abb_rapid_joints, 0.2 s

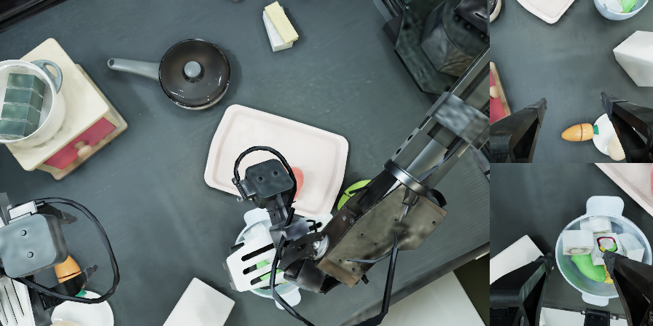R joints 22 21 2 -20 56 131, -138 -1 91, 18 28 -94, -11 -95 -30, 52. L joints -6 -35 49 2 43 -3, -21 193 178, -4 -53 -84, -100 9 0, 59. Camera -113 7 723, 15 -8 -98, -48 -88 0
T_ROB_R: MoveAbsJ [22.3,20.9,1.9,-19.9,56.5,131.2], vmax, fine, tool0;
T_ROB_R: g_MoveTo 52.5;
T_ROB_L: MoveAbsJ [-6.4,-35.2,48.7,2.3,43.3,-3.0], vmax, fine, tool0;
T_ROB_L: g_MoveTo 59.2;

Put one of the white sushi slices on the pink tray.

T_ROB_R: MoveAbsJ [21.8,20.8,2.3,-19.7,56.3,130.8], vmax, fine, tool0;
T_ROB_R: g_MoveTo 53.1;
